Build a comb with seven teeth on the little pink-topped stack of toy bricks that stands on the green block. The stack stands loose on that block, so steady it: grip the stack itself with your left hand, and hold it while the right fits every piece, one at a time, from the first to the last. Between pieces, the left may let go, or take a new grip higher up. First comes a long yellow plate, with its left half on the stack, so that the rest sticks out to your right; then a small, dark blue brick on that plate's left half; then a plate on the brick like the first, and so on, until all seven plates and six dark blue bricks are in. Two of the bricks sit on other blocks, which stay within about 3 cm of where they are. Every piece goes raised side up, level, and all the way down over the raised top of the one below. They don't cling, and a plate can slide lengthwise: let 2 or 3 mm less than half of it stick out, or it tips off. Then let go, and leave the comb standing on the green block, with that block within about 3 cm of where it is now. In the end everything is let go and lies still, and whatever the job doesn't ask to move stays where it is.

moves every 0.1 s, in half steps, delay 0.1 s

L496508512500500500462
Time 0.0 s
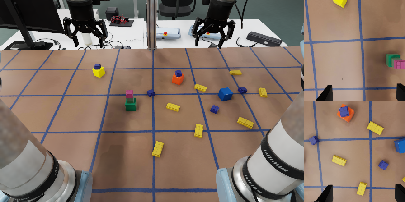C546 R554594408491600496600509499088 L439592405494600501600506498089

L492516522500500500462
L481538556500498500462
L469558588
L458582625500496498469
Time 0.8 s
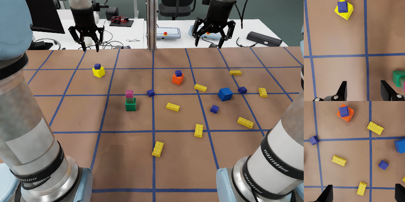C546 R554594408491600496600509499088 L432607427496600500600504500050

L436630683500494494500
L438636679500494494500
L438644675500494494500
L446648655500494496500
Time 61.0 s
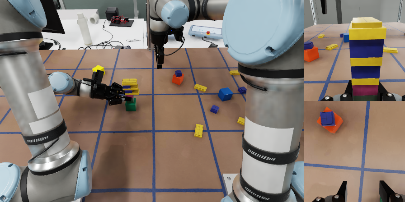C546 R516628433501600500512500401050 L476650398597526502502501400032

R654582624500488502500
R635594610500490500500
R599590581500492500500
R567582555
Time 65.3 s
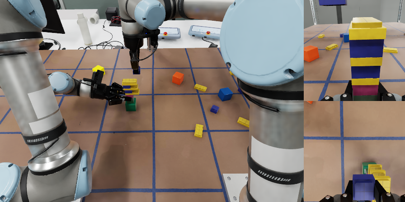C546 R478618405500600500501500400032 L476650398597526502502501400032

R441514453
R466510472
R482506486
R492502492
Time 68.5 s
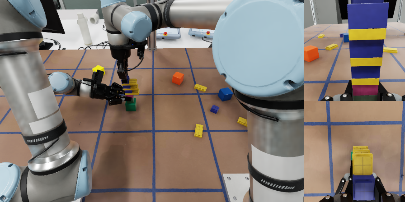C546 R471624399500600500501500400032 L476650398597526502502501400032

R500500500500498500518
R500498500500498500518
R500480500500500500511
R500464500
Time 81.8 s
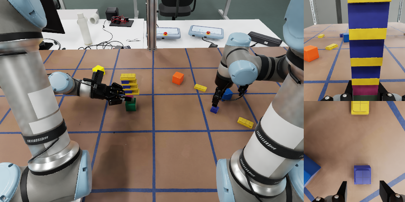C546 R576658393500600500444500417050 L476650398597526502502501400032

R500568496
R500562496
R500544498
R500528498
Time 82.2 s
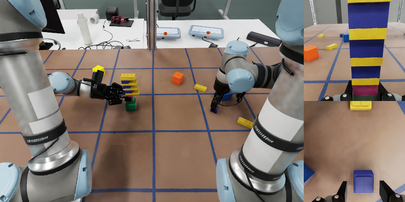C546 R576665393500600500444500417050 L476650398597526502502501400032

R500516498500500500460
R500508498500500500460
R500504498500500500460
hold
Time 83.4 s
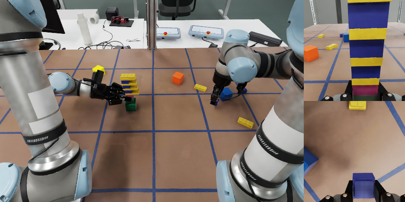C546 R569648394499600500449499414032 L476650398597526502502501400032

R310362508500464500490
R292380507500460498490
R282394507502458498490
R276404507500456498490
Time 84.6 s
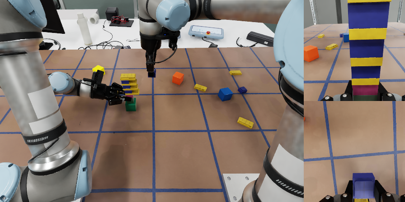C546 R492613398500600500496500400032 L476650398597526502502501400032

R332488504500488500490
R374510502500494500490
R422514499
R456512499
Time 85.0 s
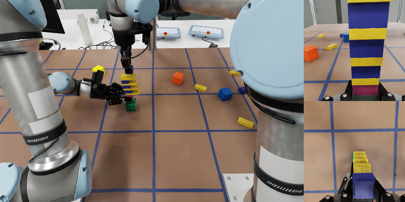C546 R473612399500600499501499400032 L476650398597526502502501400032

R478506498
R488502500
R494498500
R496496500
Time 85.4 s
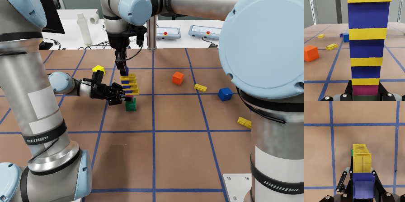C546 R470613399500600499501499400032 L476650398597526502502501400032

hold
hold
hold
hold
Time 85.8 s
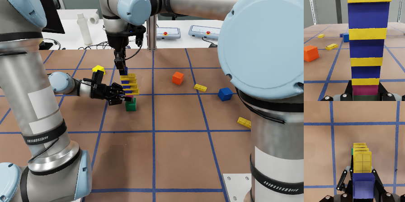C546 R470613399500600499501499400032 L476650398597526502502501400032

hold
R500506498
R498512496
R498516496
R498518498
R498516498
R498514500
R500516500
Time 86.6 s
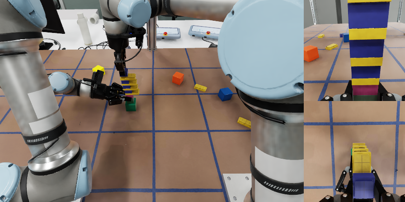C546 R470614398500600500501500400032 L476650398597526502502501400032

R500516500
R500516500
R498516500
R498514500
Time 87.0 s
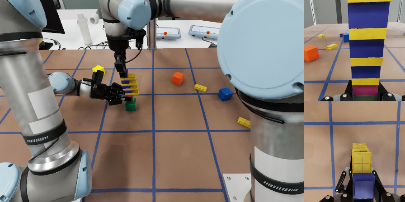C546 R470616398500600500501500400032 L476650398597526502502501400032

R498512500
R500508500
R500506500
R500504500
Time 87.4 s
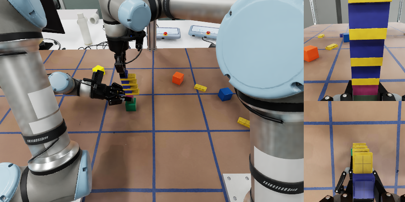C546 R470617398500600500501500400032 L476650398597526502502501400032

R500504500
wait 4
R500504498
R500504498
R500504498500498498518
R500504498500498498518
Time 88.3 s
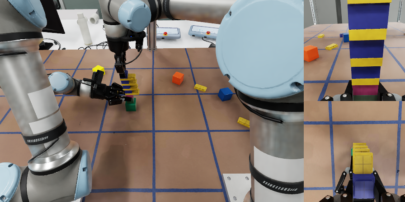C546 R469617398499600500501500400032 L476650398597526502502501400032

R500500498500498498518
R500498498500500498518
R500480500500500500511
R500462500
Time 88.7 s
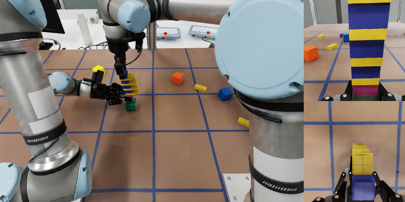C546 R470618398501600500502500400049 L476650398597526502502500400032

R514438506
R528416512
R574428529500506502500
R617450547500510500500
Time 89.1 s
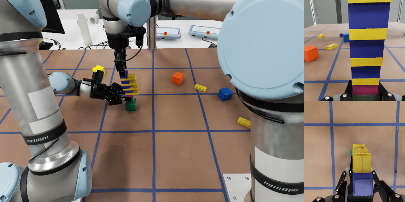C546 R472611399500600499501499400049 L476650398597526502502500400032

R657490560500516500500
R685526568500522500500
R699552573502526500500
R707568575502532500500
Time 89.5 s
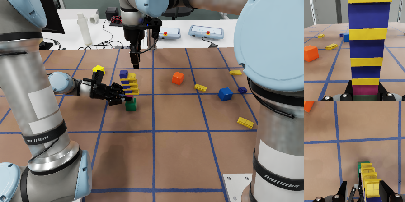C546 R493612408501600499493499400049 L476650398597526502502500400032

R709576577502534502500
R711580577502538500500
R711582577502538500500
R711584577500540500500
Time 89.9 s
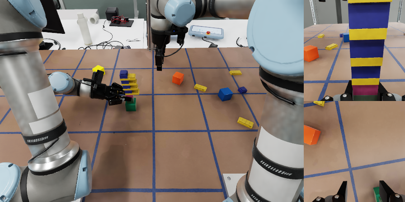C546 R515621416500600500480500402049 L476650398597526502502500400032

R711586577500538500500
R711588577500538502500
R705602575500534502500
R701614573500532500500
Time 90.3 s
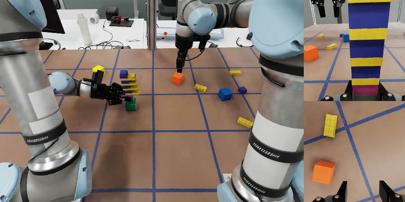C546 R540632425500600499464500407049 L476650398597526502502500400032

R675628564502528500500
R651638554502524500500
R609624539502516500500
R572606525500510500500
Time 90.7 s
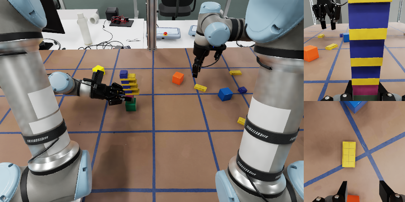C546 R561647433500600500454500411049 L476650398597526502502500400032

R542572513
R522544508
R510522504
R506510502
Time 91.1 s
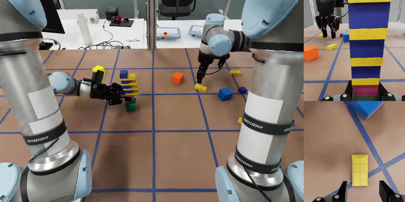C546 R565656434500600500452500412049 L476650398597526502502500400032

R502502502
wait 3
R500512502
R502526502
R502546502
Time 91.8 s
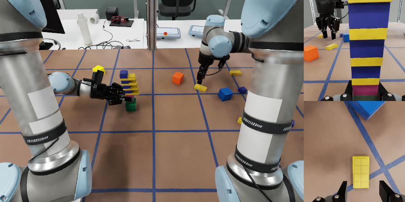C546 R566657435500600500452500412049 L476650398597526502502500400032

R502566500
R502564498
R502560498
R500542498
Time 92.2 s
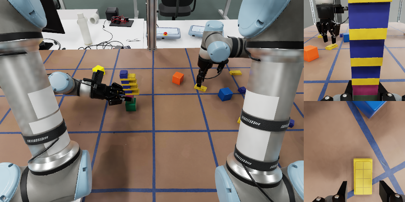C546 R566664435500600500452500412049 L476650398597526502502500400032

R500526498
R500514498500502500460
R500506498500502500460
R500504498500502500460
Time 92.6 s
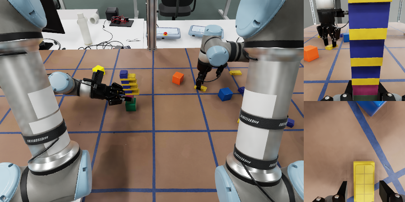C546 R566667435500600500452500412049 L476650398597526502502500400032

hold
R500486500500500500467
R500470500500500500469
R494426496500496500469
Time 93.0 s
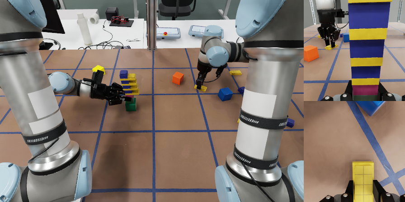C546 R566667434500600500451500413031 L476650398597526502502500400032

R486382496502494500469
R456344487502488500490
R428322475502482500490
R391320459502476500490
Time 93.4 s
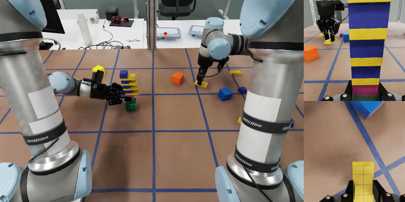C546 R563654433500600500454500411031 L476650398597526502502500400032

R363326448500472500490
R339342438500468500490
R323356430500466500490
R313370426500462500490
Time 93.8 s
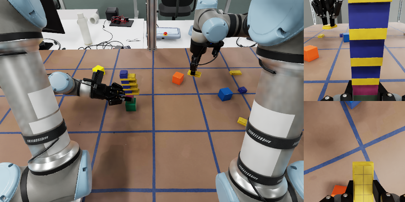C546 R547634427500600500465500406031 L476650398597526502502500400032

R307376422500462500490
R303382421500460500490
R301384421502460500490
R297392419502462500490
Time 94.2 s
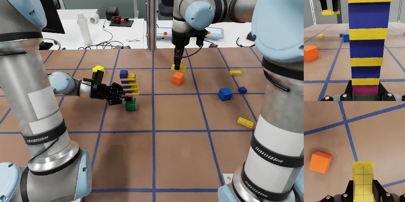C546 R524621419500600499480499402031 L476650398597526502502500400032

R295396419502464500490
R291410417502468500490
R289424415500472500490
R297450417500478500490
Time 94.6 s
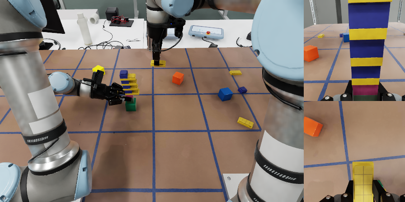C546 R496608408500600500495500400031 L476650398597526502502500400032

R305472420500484500490
R347498436500488500490
R385516451500494500490
R428518469
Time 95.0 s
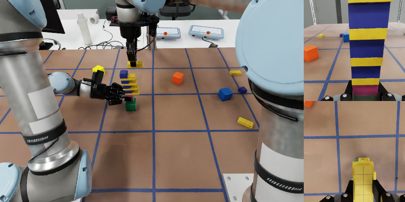C546 R477607401500600500501500400031 L476650398597526502502500400032

R458514483
R478506492
R490500496
R496498498
